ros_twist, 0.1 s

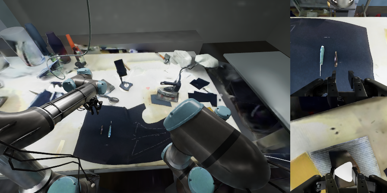R 287 -488 36, 0 -1 -100, 27 96 -1, 43. L 463 287 144, -38 0 -93, 0 100 0, 32. Camera -51 -59 907, 65 -3 -76, -6 -100 -1

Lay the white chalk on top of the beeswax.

right_twist: {linear: {x: 0.000, y: 0.002, z: -0.003}, angular: {x: 0.00, y: 0.00, z: 0.00}}
right_gripper: {position: 0.009}
left_twist: {linear: {x: 0.000, y: 0.000, z: 0.000}, angular: {x: 0.00, y: 0.00, z: 0.00}}
left_gripper: {position: 0.032}
